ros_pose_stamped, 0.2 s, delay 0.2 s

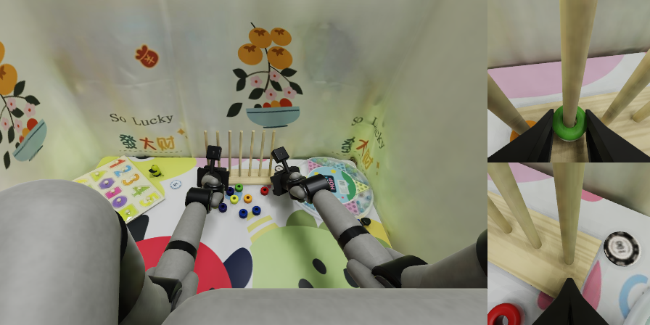R 618 -53 24, 66 35 -66, 47 -88 0, 0. L 640 142 41, 86 -14 -49, -17 -99 0, 27. Base. Camera 67 60 667, 70 0 -71, 0 -100 1
right_pose: {position: {x: 0.6182, y: -0.0526, z: 0.0235}, orientation: {x: -0.884, y: -0.221, z: -0.400, w: 0.098}}
right_gripper: {position: 0.0000}
left_pose: {position: {x: 0.6396, y: 0.1421, z: 0.0413}, orientation: {x: 0.859, y: -0.073, z: 0.506, w: 0.040}}
left_gripper: {position: 0.0266}
base: {forward: 0.0000, left: 0.0000, turn_left: 0.000}

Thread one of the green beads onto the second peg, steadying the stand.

right_pose: {position: {x: 0.6186, y: -0.0533, z: 0.0239}, orientation: {x: -0.885, y: -0.221, z: -0.398, w: 0.097}}
left_pose: {position: {x: 0.6409, y: 0.1425, z: 0.0430}, orientation: {x: 0.858, y: -0.073, z: 0.507, w: 0.040}}
left_gripper: {position: 0.0416}
base: {forward: 0.0000, left: 0.0002, turn_left: 0.000}
